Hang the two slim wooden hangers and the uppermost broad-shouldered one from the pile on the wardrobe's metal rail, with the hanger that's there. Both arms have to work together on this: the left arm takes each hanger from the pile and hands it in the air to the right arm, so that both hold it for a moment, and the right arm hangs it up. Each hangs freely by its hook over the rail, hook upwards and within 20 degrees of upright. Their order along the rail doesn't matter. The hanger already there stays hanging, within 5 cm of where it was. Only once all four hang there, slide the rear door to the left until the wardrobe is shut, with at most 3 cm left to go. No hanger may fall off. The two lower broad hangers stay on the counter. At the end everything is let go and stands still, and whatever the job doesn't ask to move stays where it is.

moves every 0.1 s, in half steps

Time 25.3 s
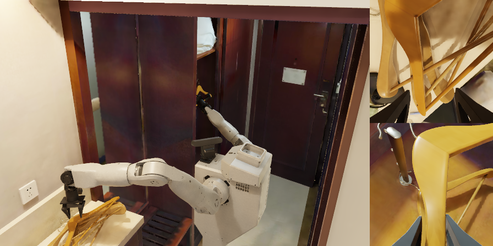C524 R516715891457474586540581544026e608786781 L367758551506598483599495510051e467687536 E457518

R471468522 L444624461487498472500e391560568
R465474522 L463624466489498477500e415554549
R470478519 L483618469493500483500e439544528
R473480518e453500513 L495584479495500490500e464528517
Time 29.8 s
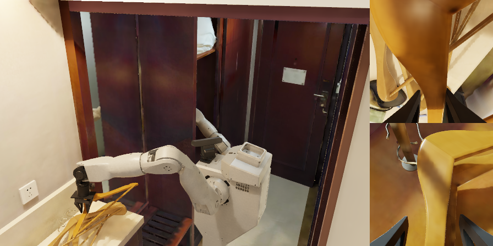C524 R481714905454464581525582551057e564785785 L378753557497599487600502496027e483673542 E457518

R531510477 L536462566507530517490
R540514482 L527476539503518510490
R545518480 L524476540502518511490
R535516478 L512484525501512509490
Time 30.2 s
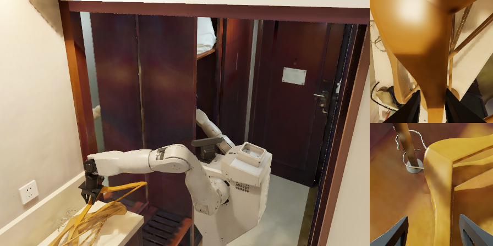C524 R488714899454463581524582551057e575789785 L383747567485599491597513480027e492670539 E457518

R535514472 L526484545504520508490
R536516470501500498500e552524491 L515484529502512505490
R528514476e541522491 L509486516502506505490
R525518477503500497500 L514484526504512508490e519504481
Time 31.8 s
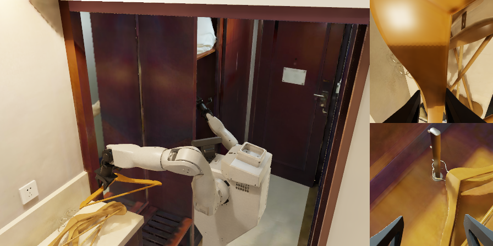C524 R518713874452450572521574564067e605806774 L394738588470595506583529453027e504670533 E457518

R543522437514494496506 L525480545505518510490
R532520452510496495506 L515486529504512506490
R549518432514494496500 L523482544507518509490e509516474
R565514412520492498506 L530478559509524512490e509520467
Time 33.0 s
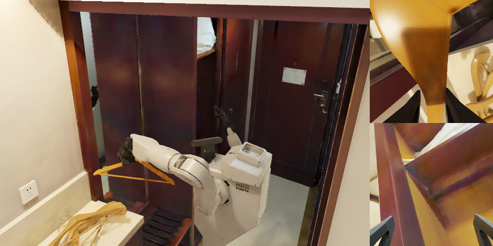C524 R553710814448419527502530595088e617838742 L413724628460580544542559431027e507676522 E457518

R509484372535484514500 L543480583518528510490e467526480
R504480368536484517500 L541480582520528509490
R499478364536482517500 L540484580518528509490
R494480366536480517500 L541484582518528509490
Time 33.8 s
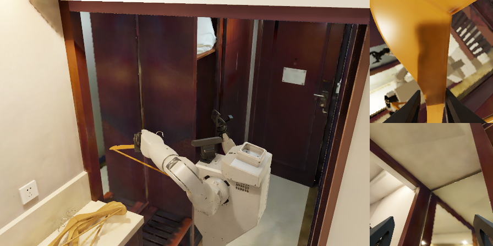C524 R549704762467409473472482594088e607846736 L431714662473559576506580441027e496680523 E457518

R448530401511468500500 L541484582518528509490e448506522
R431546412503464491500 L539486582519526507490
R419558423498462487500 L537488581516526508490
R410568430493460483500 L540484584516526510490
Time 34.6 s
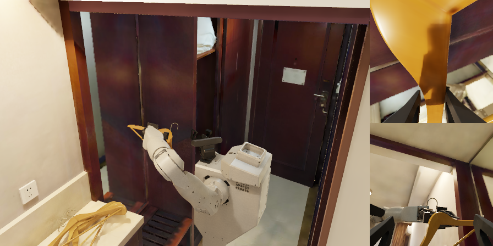C524 R516728730470413460424496565088e606851728 L449705695500534594477591467027e479677539 E457518

R403570432494458481500e474506501 L533486581516526508490
R405566437494460481500 L531486570514522507490
R409564439494462481500 L524490557511516506490
R423556448497468484500 L515496537507510505490
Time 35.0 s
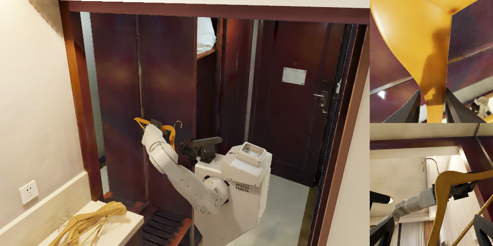C524 R497741717471415456409510540088e600852728 L455703707512526596469593478027e473676549 E457518

R435546456498474487500 L510492525506508502490
R457530472499484491500 L507492511
R472518482499488496500 L501492504
R486510491501494498500 L499496502
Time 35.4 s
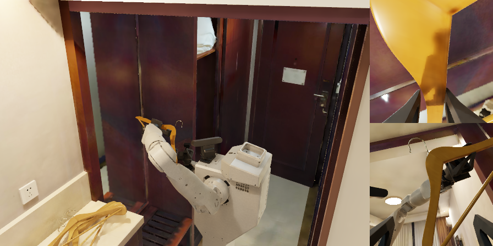C524 R490747711472416454406515530088e596852729 L456703710515525596468593480027e472676552 E457518

R493504495 L500494500
R496504499 L499494502
R498504499 L500494500
R496504499 L500494500
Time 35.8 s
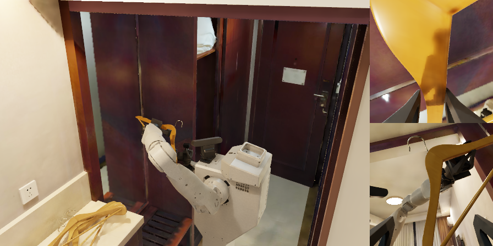C524 R489747711472416453406515529088e595852729 L456702710515525596468593481027e472675552 E457518

R496504499
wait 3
R496494488498500499496
R492486476
R481470451497498497482
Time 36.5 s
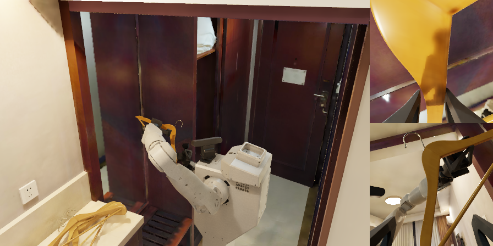C524 R487746708470417454406517529081e592853729 L456702710515525596468593481027e472675552 E457518

R478454431494498498485
R478440429496498501481
R481434438497498503489
R484432456499498504486
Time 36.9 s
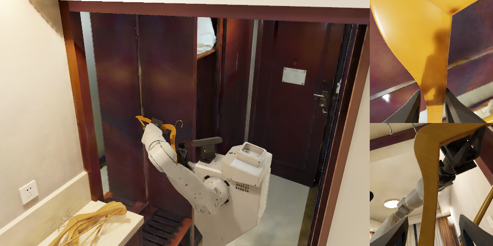C524 R481737695469416455406520527055e579855727 L456702710515525596468593481027e472675552 E457518

R486432468499500504493
R490442475e427500491
R493454476e436500488
R497470484
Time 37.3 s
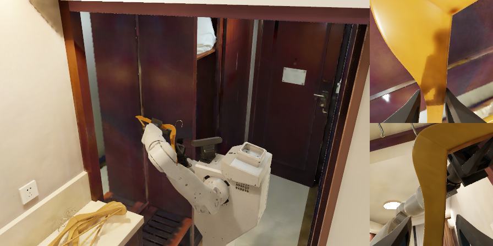C524 R479727690470416455406519527050e566854727 L456702710515525596468593481027e472675552 E457518

R497482490
R499490496499500502460
R501496498500500500460
R501498498500500500464
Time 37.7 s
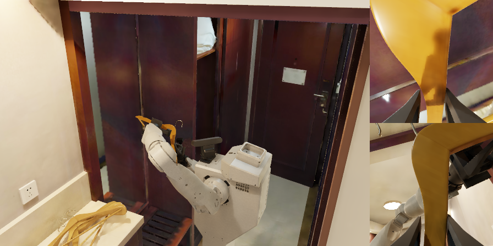C524 R479725689470416455406519527028e564854726 L456702710515525596468593481027e472675552 E457518

R500500500500500500473
R500500500500500500473
R500500500500500500473
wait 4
L500502500500500500528
L500502500500500500528
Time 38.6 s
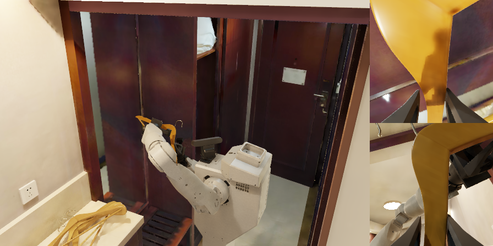C524 R478725689470416456406519528028e564854726 L456702710515524596468593481039e472675552 E457518

L500502500500500500525
L498504499499500502506
hold
hold
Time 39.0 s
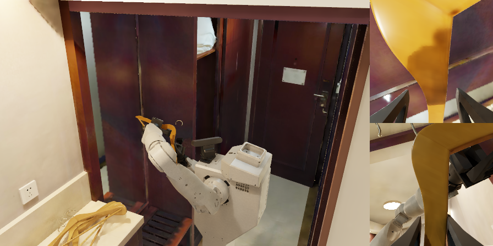C524 R478725689470416456406519528028e564854726 L456702710515524596467593482054e472676552 E457518

hold
L498498482
L495492466
R511496506501502504490 L485486427497494497500
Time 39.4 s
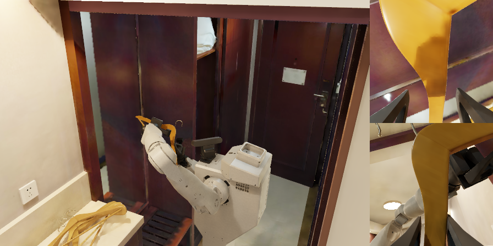C524 R478725689470416456406519528028e564854727 L455701706514525596467592480054e473677547 E457518

R522492510502504507490 L475484396493490495500
R552484520507510517490 L469486383491484495505
R577476533510516525490 L464488384490478492505
R597470542514522532490 L462504391482472490507
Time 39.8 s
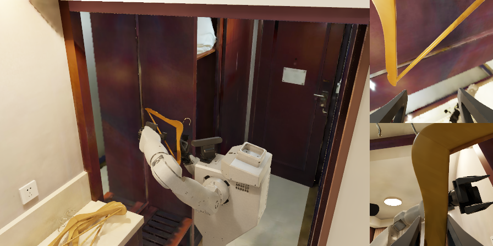C524 R490720695478414453407504536028e568853729 L447702684503534594476591467058e479683530 E457518

R603468544515524535490 L460510397481468489505e540538423
R609466546517524536490 L457512400478464490507e538536433
R608468544515524535490 L457516398479464488505
R605468545515526535490e519496511 L453516399479464488507
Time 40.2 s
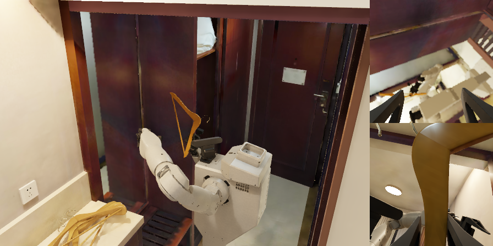C524 R512713705491416446417476550028e574851735 L436707664483551584495585448066e487689518 E457518

R604468549514526532490e510496508 L456516402479466488505
R598470560510528527490 L456514402476466490507
R590472565505528523490 L454514401476464490505
R579476578500530517490 L451514403478462490507
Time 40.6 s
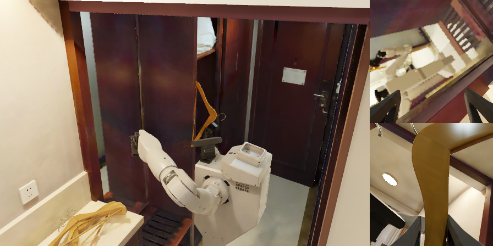C524 R532706717496419441436457564028e577850737 L427713644469567567517574435074e495691512 E457518

R573478587496532511490 L453516403476462490505e532498488
R564482603488536504490 L454518401475464487507e529494495
R555484610484538498490 L450518402477464488505
R544490621477536494490 L446522399474462489507
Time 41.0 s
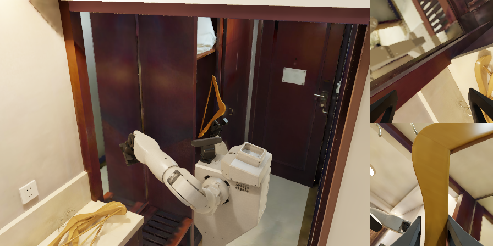C524 R546702737485415450457460581028e583850737 L417718624462580545541559431082e500689511 E457518

R541494626475536491490 L450518402474464491505
R532502628472534488490 L444524404476464490507
R527504630470532488490 L438532404479466486505
R518512631467526484490 L429542407480468485500e480488521
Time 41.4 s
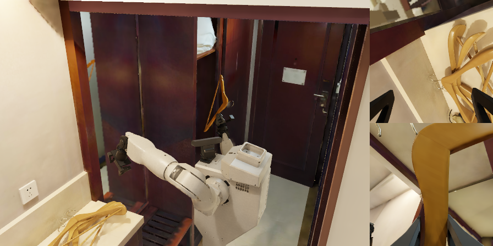C524 R553701763470408473475480595028e590850736 L406722604460589522562544435089e503684515 E457518

R513516634465524484490 L421552411483470483500
R507522636464522481490 L415562415485472482500
R501524636464520481490 L411568414486474480500
R499526637462518480490 L411568416488476481500
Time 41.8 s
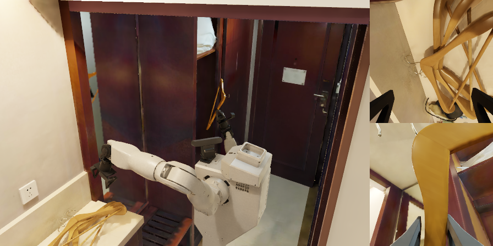C524 R554706791457410503489509599028e596848737 L389733587468595507578530445089e494684519 E457518

R499526635462518480490 L409570415488476481500
R501524632464518483490 L411570416488476481500
R499522631464518483490e514476532 L414566423487476483500
R497512575479510488490 L446548449491484488500
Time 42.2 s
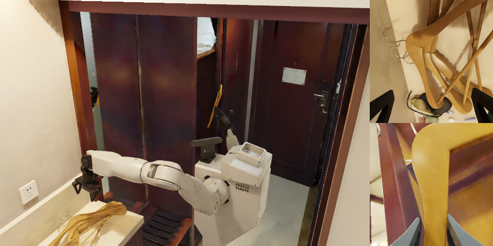C524 R554712818448421532504535593028e600844741 L373745572479598496588517456089e482685525 E457518

R498506573480510491490 L456542457493488489500e454518516
R495506594472514490490 L456538457493488489500
R490510626460518486490 L456524461494490494500
R483508621462518487490 L473528474496494494500
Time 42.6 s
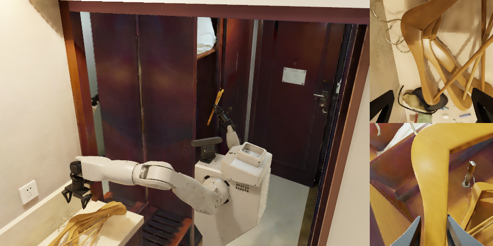C524 R554716839448436556518556581028e601839749 L365750565484598490592511463089e474687529 E457518

R478500613464516487490 L491518490
R478494611463516489490 L498508495
R474490605467516491490
R469486601469516491490
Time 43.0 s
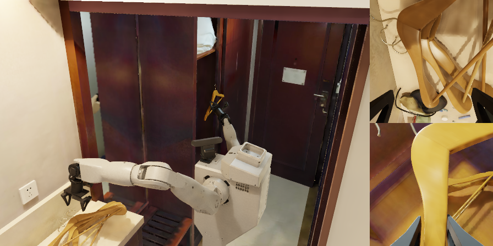C524 R548718862451458577532573560028e600828760 L364752564486598489593509463089e473688530 E457518

R459484592475512493490
R456476584480510495490
R449472573488508498490
R445472566490508499490e473434548
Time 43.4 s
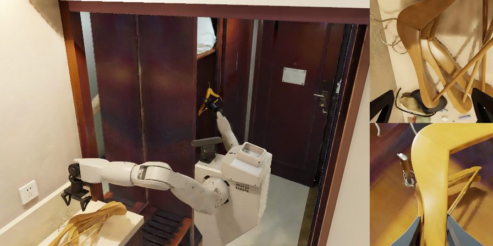C524 R536718879455473585539580546028e597815771 L365752564486598489592509463089e473688530 E457518

R451472549e474448538
R456470535 Le501492509
R471474522 Le501492509
R487476514
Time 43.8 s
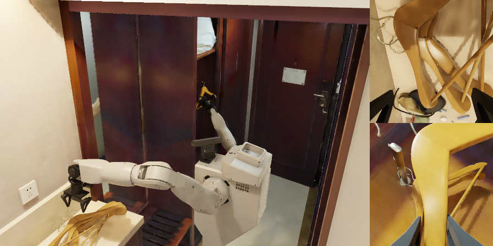C524 R527716886456475586540580544028e593808776 L365753563487599489593509463089e473688530 E457518

R498482506 L499498504
R502488501 L499498504
R501494498
R501496498
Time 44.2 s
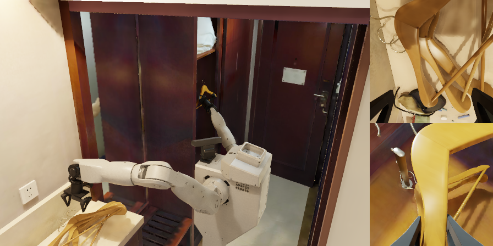C524 R527714886456474586540580544028e593806777 L365752563486598489593509463089e473687530 E457518

hold
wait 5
R493498502 L489512494498500495495
R487498506 L479522488496498492495
R474494514502498501490 L456552474491496484481
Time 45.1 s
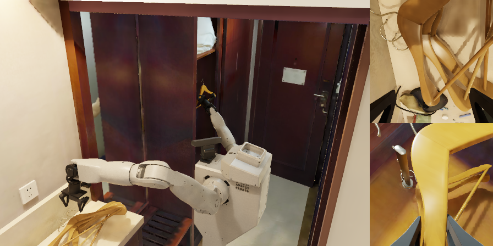C524 R524714887456473586540580545028e592805777 L362753562488599488593507464080e470688532 E457518

R465490522503498503490 L440580464486494474484
R460488524 L426598457483492471475e387556579
R462486525501498504490 L417610452480492467484e372576593
R464484525 L427618453483494471488e387576581
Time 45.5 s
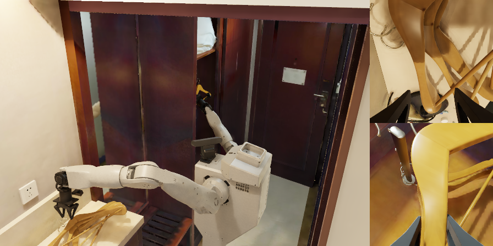C524 R515714891454472584538580547028e588801780 L354763557500598482594494466050e458694540 E457518

R462486525 L440626454484494473500e398578568
R459488526 L458626458488496481500e421568551
R455490526 L475622462490496486500e442556533
R454488528 L490592473493498489500e464538519
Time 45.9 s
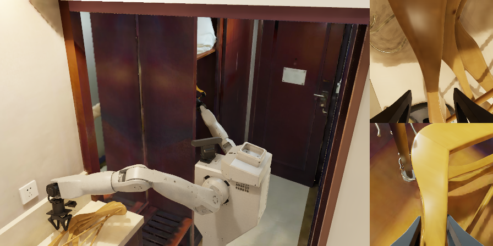C524 R504714896454472584537580547028e581796782 L348780552509597477593484468048e448702547 E457518

R450488529 L502552482496498494500
R446490528 L502512494
R446490528e423482503 L498494499
R452498521501498504490e432488500 L500498500502500501460
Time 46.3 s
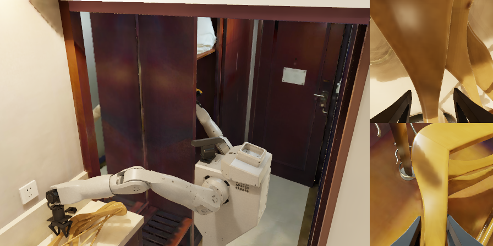C524 R494712901455471584537580547028e571792783 L348785550511596476593482469041e446704548 E457518

R452506515501494504490 L500500500500500500460
R473514505502488505490 L500500500500500500467e500492513
R491522501502484507490 L501500498500500500478e499490515
R501520498500486506490 L500498500500500500478
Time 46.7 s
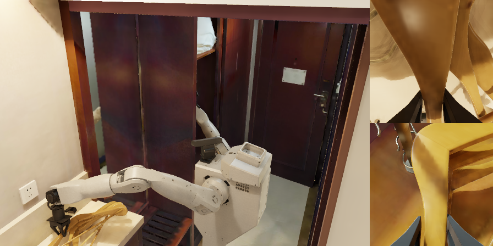C524 R489714901449467580529580552028e566793783 L348785550510597476593482469023e446703549 E457518

R500522500499492504490 L500500500500500500478
R496514499 L503494499
R498506499 L503486497
L507462498
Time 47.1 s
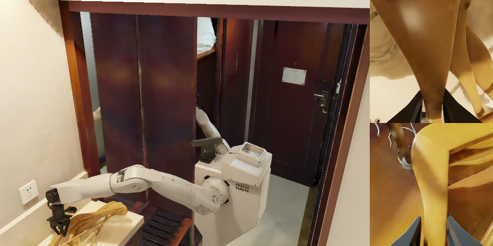C524 R489716902448467579527581552028e567794782 L348784550511597476593482469023e447702549 E457518

L511444500
L523424502504500508490
L532416507505502510490e556436490
L544414509508500513490e572428483
